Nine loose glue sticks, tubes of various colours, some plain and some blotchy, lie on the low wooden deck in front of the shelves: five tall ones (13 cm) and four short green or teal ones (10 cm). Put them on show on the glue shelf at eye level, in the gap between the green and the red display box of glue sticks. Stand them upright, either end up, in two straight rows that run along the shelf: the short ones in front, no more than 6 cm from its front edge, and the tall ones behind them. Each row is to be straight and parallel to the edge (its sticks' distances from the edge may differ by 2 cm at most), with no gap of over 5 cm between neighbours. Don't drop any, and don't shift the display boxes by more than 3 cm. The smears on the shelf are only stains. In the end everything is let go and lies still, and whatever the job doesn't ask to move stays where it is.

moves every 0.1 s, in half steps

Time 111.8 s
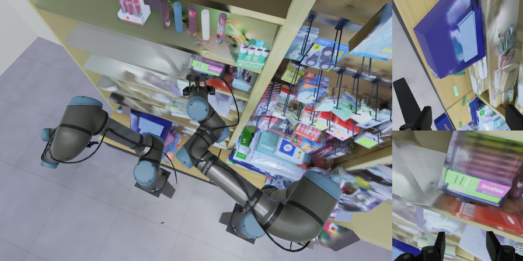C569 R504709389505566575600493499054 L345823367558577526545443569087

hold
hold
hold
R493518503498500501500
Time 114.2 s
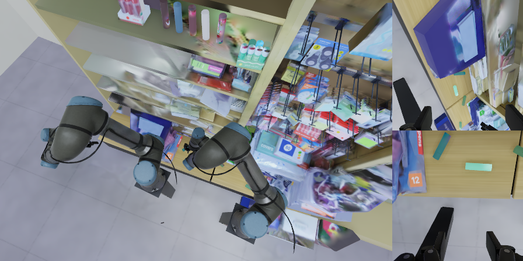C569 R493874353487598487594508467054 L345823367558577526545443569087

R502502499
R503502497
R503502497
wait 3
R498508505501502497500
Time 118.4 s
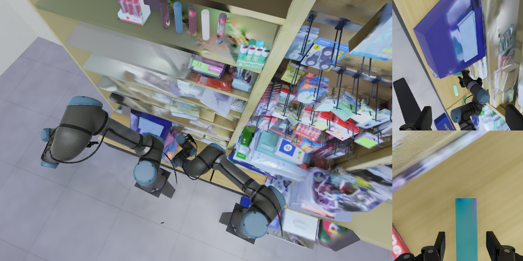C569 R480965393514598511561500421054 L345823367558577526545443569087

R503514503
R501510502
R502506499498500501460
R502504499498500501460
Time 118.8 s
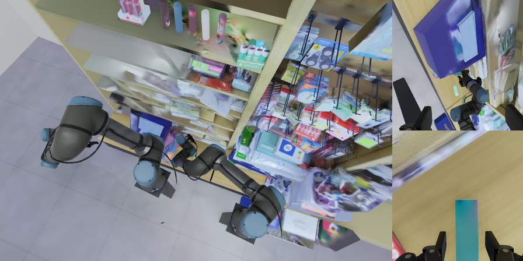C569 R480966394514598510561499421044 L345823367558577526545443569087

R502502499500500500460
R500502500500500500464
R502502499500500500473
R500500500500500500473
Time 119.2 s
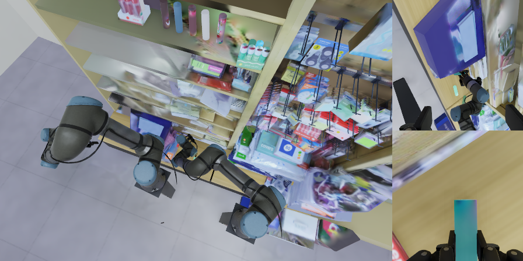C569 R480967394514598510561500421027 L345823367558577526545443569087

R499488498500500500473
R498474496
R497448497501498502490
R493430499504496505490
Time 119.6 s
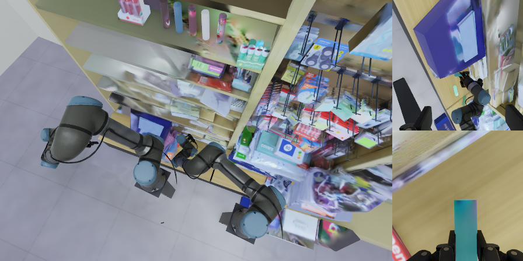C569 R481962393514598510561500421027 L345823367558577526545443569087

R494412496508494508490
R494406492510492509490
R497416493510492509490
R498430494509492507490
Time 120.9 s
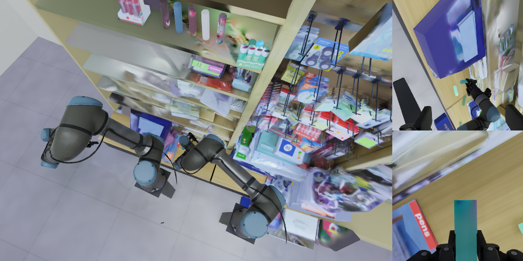C569 R481941390506598520567511426027 L345823367558577526545443569087

R498498501
hold
hold
hold
R500480496504498505490
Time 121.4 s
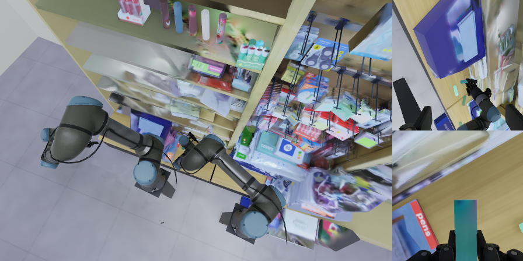C569 R481940391505598520567511426027 L345823367558577526545443569087

R501458493508494508490
R503424488513488510490
R505408487515486511490
R506386484517484510490
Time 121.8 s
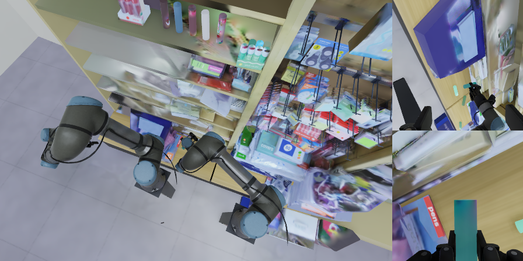C569 R481927388498596528571521433027 L345823367558577526545443569087

R507378486517486508490
R505370487515486505490
R504372490515486505490
R503370492515486500490
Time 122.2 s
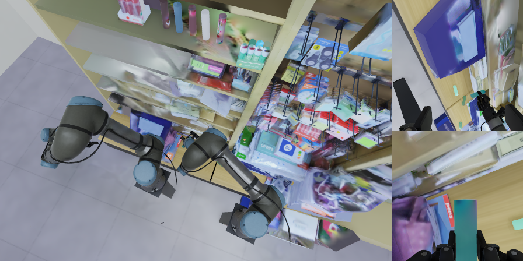C569 R482904386491593536576530442027 L345823367558577526545443569087

R504370494515488500490
R503370497514490496490
R503370497514490498490
R499370498516490496490
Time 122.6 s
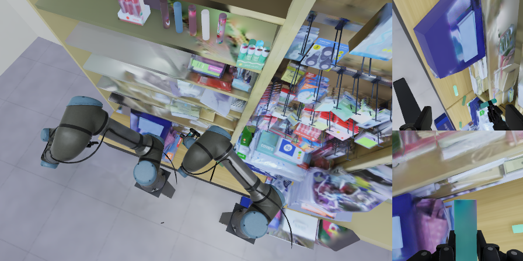C569 R483880385490589544580534450027 L345823367558577526545443569087

R500370500516490496490
R499370503516492496490
R502370504516492497490
R500370504516492497490
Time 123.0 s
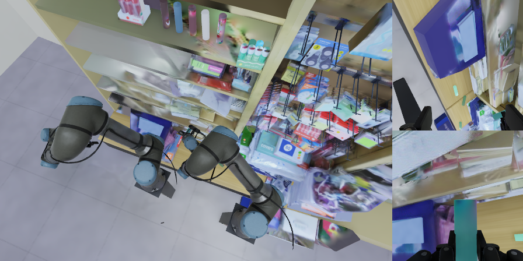C569 R483856385489585552583537458027 L345823367558577526545443569087

R500368504516492497490
R499370507518492497490
R499370507518492497490
R498372510518490497490
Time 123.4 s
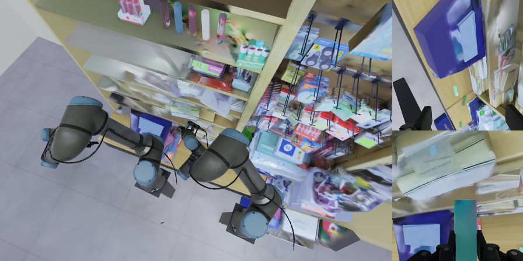C569 R482832386487579561586539467027 L345823367558577526545443569087

R498370510518490497490
R498372512520490496490
R497370512521492493490
R497370512522492491490
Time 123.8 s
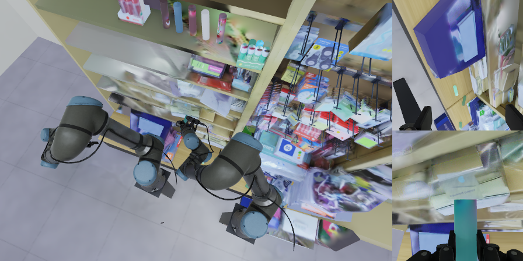C569 R481808389486571569589540477027 L345823367558577526545443569087

R495370513522492491490
R495372513523492488490
R494372516523492488490
R492368517524492485490
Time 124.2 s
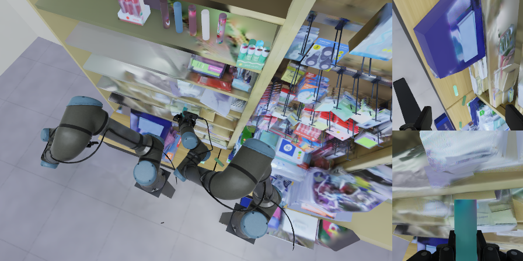C569 R480785391487561578593536488027 L345823367558577526545443569087

R492368517525492487490
R492368517524494485490
R492370517525496487490
R490368517525496487490
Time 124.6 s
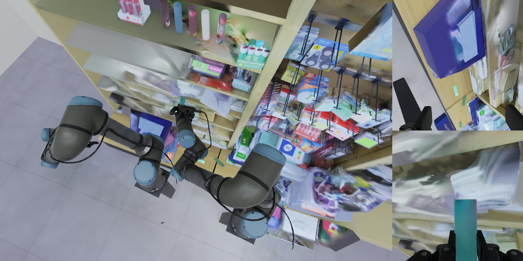C569 R479761394489549586596529496027 L345823367558577526545443569087

R490370517525496487490
R490368517523496488490
R489370515521496489490
R491370515520496491490
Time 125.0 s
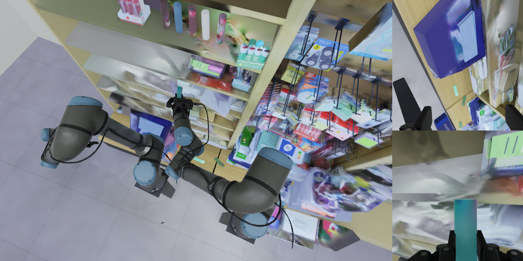C569 R477738397489537592598522503027 L345823367558577526545443569087

R491368515520496491490
R492368517518498492490
R490368517518498492490
R491370519519496494490
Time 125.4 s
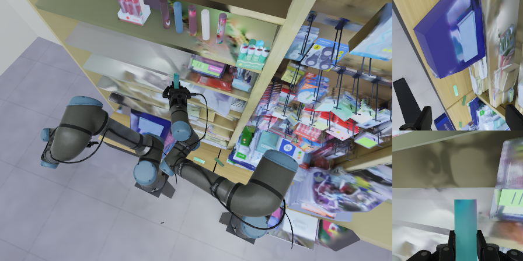C569 R475714400489526596598516507027 L345823367558577526545443569087

R491370519519496494490
R493370525521496493490
R495370528520498491490
R498374536526498489490
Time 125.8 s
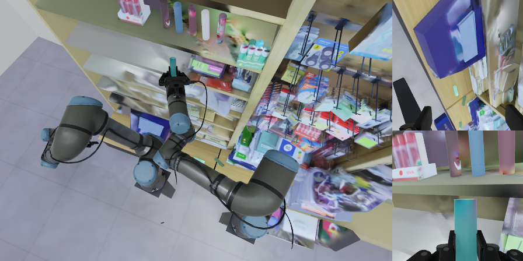C569 R474690404487514598599510511027 L345823367558577526545443569087

R496378541528498488490
R498384553535498490490
R499386564536498493490
R499406570533498497490
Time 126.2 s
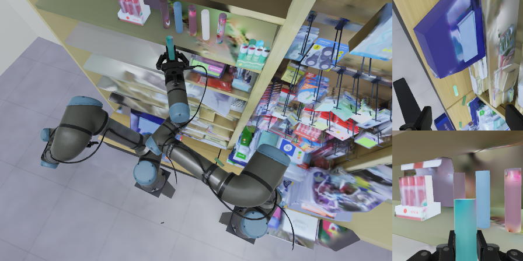C569 R473668414486494599599502514027 L345823367558577526545443569087

R497420571525498498490
R496444562517500499490
R496454556511500500490
R495470544
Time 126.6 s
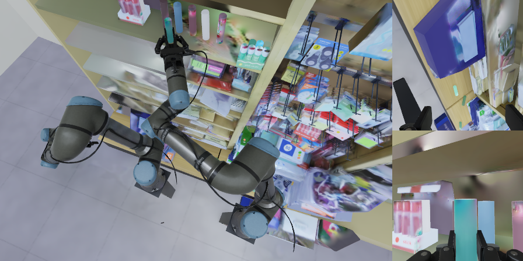C569 R473657424486483597599501515027 L345823367558577526545443569087

R496476536
R496490521
R498498510
R499504503
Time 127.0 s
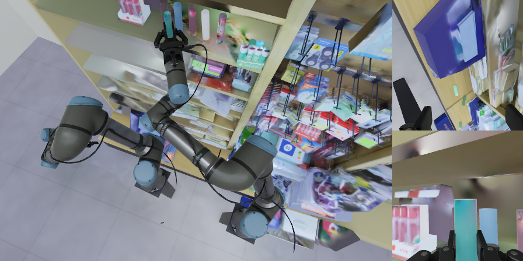C569 R472655428486483597599500515027 L345823367558577526545443569087

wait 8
R497504508
R496510517
R494514522
R496514521
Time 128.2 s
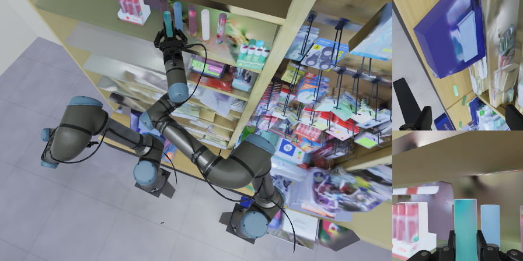C569 R471657431486483597599500515027 L345823367558577526545443569087

R495514519
R496514521
R495516519
R495516519
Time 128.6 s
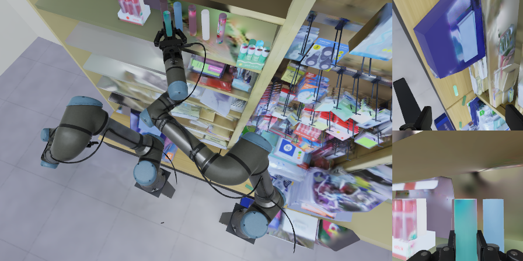C569 R471660435486483597599500515027 L345823367558577526545443569087

R496518517
R496518517
R497520514
R497520512
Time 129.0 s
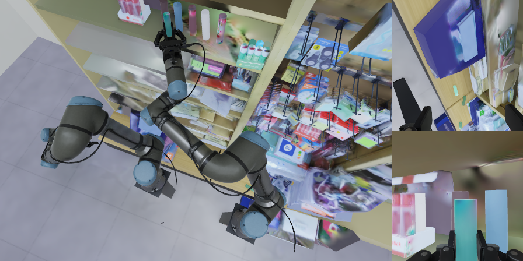C569 R470663437486483597599500515027 L345823367558577526545443569087

R499516507
R497514503
R498510501
R499512503
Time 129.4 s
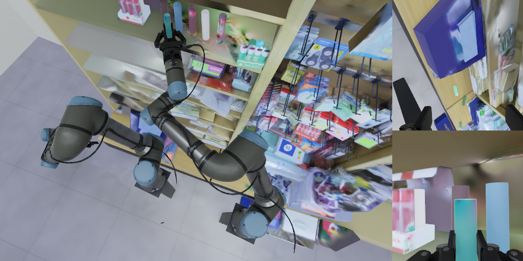C569 R470665438486483597599500515027 L345823367558577526545443569087

R500510500
R500508500
R500506500502502499517
R500502500502502499517
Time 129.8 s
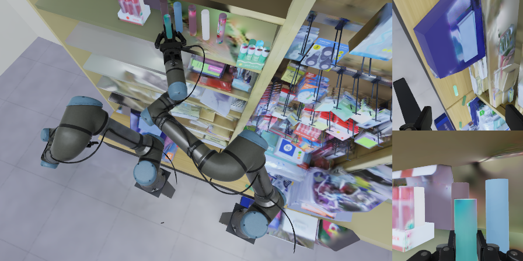C569 R470667438486482597599500514030 L345823367558577526545443569087

R500500500500500500517
R497498499500500500510
R500488485
R506478469
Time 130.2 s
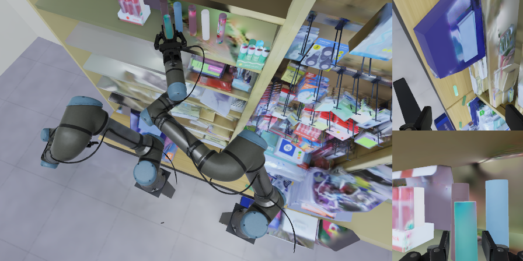C569 R470666437487482597599500514044 L345823367558577526545443569087

R507468449494498501500
R510460437488498498500
R511454428475500498510
R512454425465500495510
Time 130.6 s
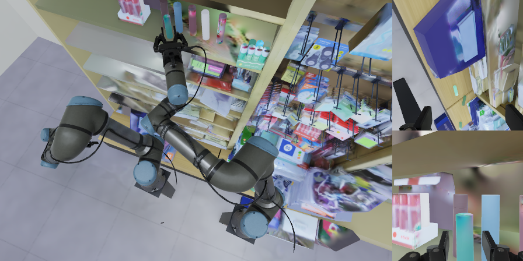C569 R471659426486493599599500514049 L345823367558577526545443569087

R512454425458500494509
R511456428458500494500
R508464442461500495500
R508470453464500496500
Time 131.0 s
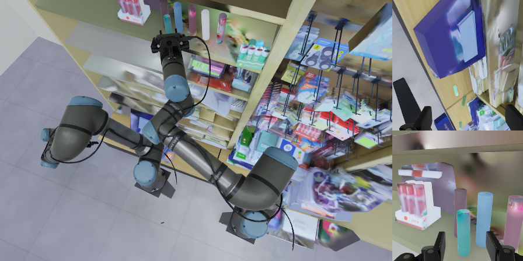C569 R473652415486519597599500514054 L345823367558577526545443569087

R505482476478500499500
R502490488491500499500
hold
hold
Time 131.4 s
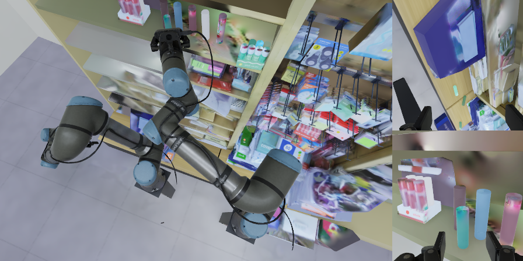C569 R474650412486525596599500514054 L345823367558577526545443569087

hold
hold
R492520501497498497500
R472576505492494491500
R446658510482488484500
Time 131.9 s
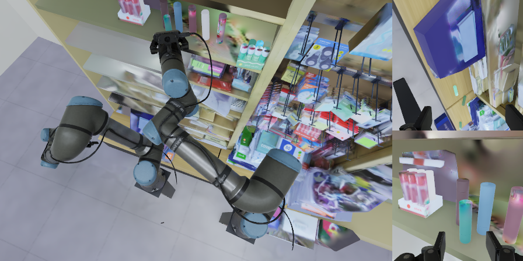C569 R471658413485529595599497516054 L345823367558577526545443569087

R426740510474480474500
R425806497465474469500
R454714494475482478500
R468742477473482477500
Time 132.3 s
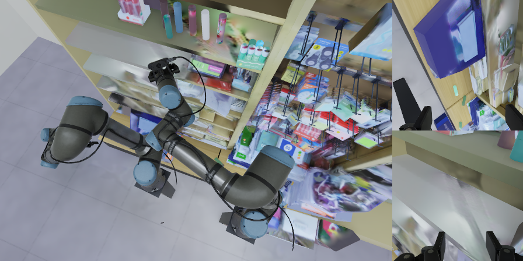C569 R460703412479548585594486530054 L345823367558577526545443569087

R480794452464478472500
R485762454468480475500
R507758434466480475500
R531786404461478475500
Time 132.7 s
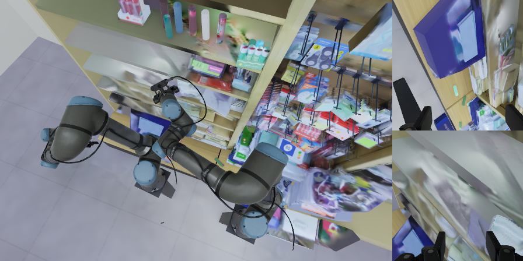C569 R458751402478568570586480546054 L345823367558577526545443569087

R532752412465482478500
R549724401465484480500
R569726382463484479500
R564698395466486482500
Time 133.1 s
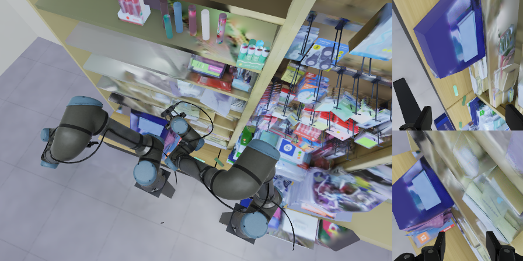C569 R468797382483585549577481561054 L345823367558577526545443569087

R564656399470488486500
R569638397473490488500
R585656377469488483500
R554590423481494491500
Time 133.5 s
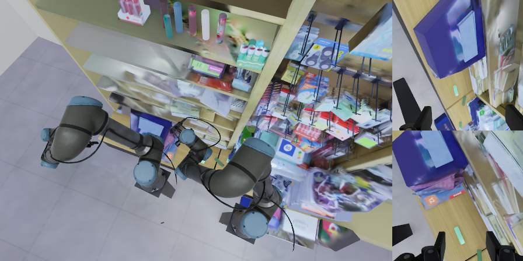C569 R480822364487594533572486568054 L345823367558577526545443569087

R525540466490496496500
R507510491
hold
hold
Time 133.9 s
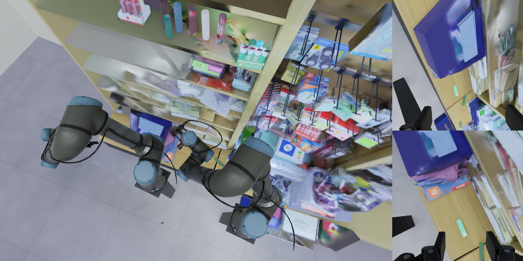C569 R482825361488595529571487569054 L345823367558577526545443569087

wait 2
R497508503
R495528513499498498500
R491560525497494499500
R491594536497490497500
R495628544494488496500
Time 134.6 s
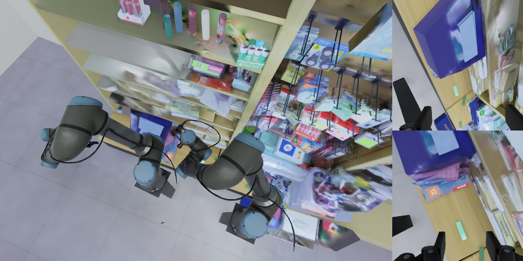C569 R481837366488595527568488572054 L345823367558577526545443569087

R500660546491486495500
R509688546490484496500
R521710539490482498500
R538728529490480498500
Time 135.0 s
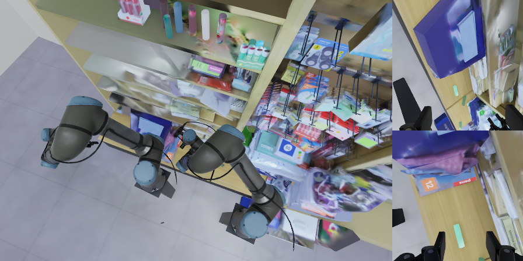C569 R483872374488597520560491580054 L345823367558577526545443569087

R554738514490480498500
R568742497490480498500
R578738480491482499500
R585724464492482501500
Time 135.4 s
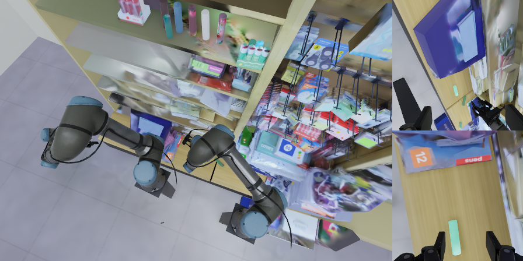C569 R495915373486598513549495587054 L345823367558577526545443569087

R586704453492484501500
R581678446494486501500
R571646446494488501500
R556608452496492502500
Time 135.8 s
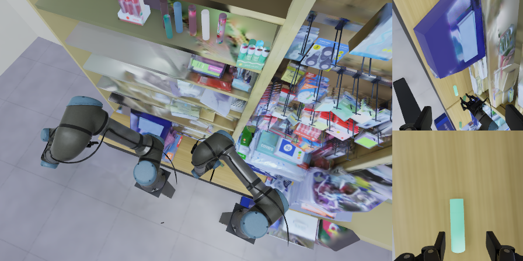C569 R509946364485599508541499591054 L345823367558577526545443569087

R537564469496494502500
R518528486
R505508496
hold
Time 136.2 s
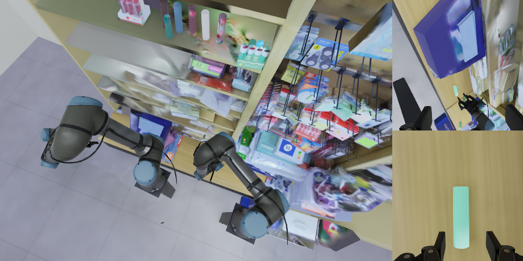C569 R512952361484599507540500592054 L345823367558577526545443569087

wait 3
R494508501
R486516504
R483524505
R484526503
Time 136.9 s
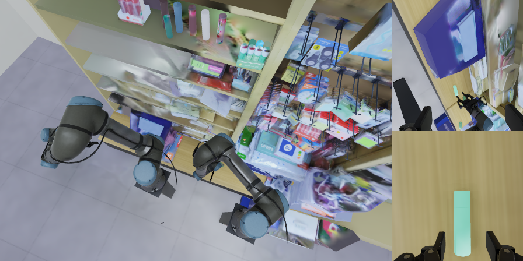C569 R510955362484598506540500592054 L345823367558577526545443569087

R486526502502502499500
R486524504
R486524504
R486526504
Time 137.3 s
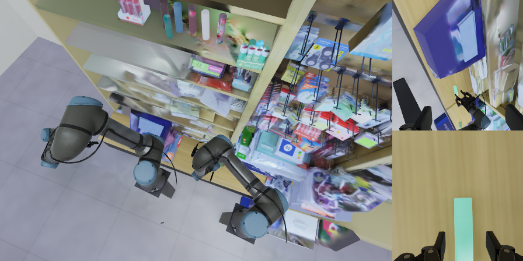C569 R507959362484598507541500591054 L345823367558577526545443569087

R490528502
R493528503
R494526502
R494524501
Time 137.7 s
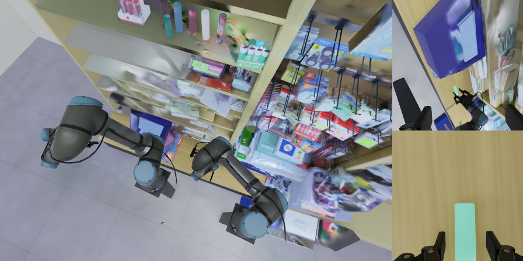C569 R505964363484598507541500591054 L345823367558577526545443569087

R496520500
R498518501
R500514500
R502510499
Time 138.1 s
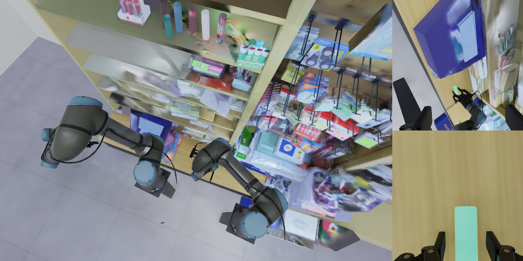C569 R505967363484598507541500591054 L345823367558577526545443569087

R502506499500500500460
R500504500500500500460
R500502500500500500460
R502500499500500500464
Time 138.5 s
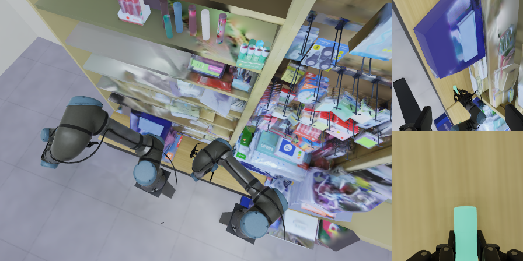C569 R505967363484598508541500591027 L345823367558577526545443569087

R502500499500500500473
R502500499500500500473
R502480499500500500473
R504462498
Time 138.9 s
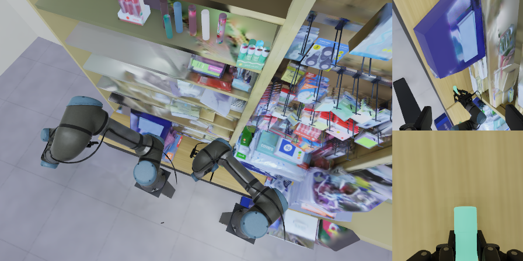C569 R505966362484598507540500591027 L345823367558577526545443569087

R503426501503502503490
R499404507506502504490
R498398510509504505490
R496410510509504505490
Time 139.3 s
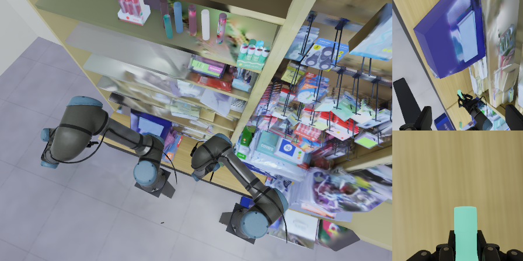C569 R506950363482598511542498591027 L345823367558577526545443569087

R495432509509504505490
R494446507506502504490
R496470506
R498486505
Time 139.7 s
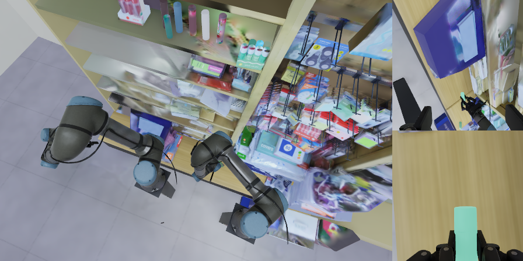C569 R505942363480597514543496590027 L345823367558577526545443569087

R498496505
R499498503
R497498503
R497498503
R499498503
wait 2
R498476505505502502490
R497452508509504505490
R494420511512506508490
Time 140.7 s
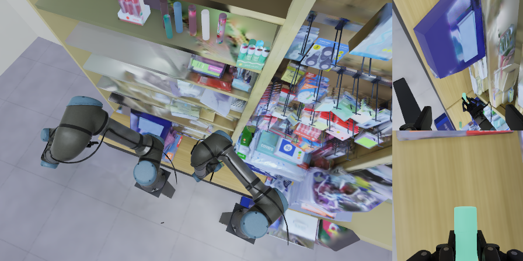C569 R505937365479596518545493589027 L345823367558577526545443569087

R492406512512506508490
R490386513517508510490
R488376514517508510490
R489370515520508511490
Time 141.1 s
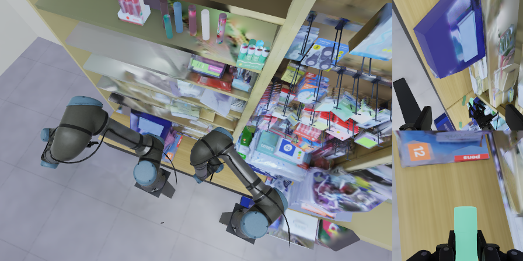C569 R503916367474592529550487586027 L345823367558577526545443569087

R489370515517508510490
R491370515517508510490
R489368515517508510490
R489368515517508510490
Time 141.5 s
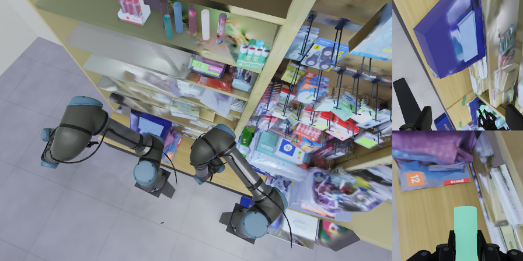C569 R501892370470586541555481581027 L345823367558577526545443569087

R488370514517508510490
R488370514515508511490
R489370515517506510490
R489370515517508510490
